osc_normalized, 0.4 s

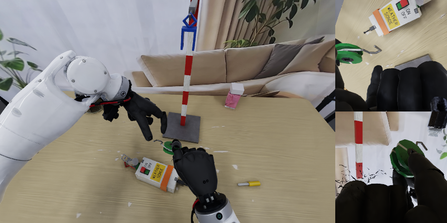R 375 -32 221, 61 71 -34, -63 18 -75, 19, tips 13 -134 200, 20 -152 190, -4 -128 129, 4 -129 100, 23 -132 101. L 428 44 232, -73 -30 -61, 67 -43 -60, 66, tips -40 117 201, -22 199 197, -21 139 96, -6 135 87, 10 128 81. Camera 161 -12 621, 68 1 -74, 0 -100 -1

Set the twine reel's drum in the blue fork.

[0.008, 0.088, 0.022, -0.003, -0.012, 0.031, 1.00, 0.000, 0.000, 0.000, 0.000, 0.000, 0.000, 0.000, 0.000, 0.000, 0.000, 0.000, 0.000, 0.000, 0.000, 0.000, 0.007, -0.042, 0.015, -0.023, 0.045, 0.016, -0.48, 0.000, 0.000, 0.000, 0.000, 0.000, 0.000, 0.000, 0.000, 0.000, 0.000, 0.000, 0.000, 0.000, 0.000, 0.000]
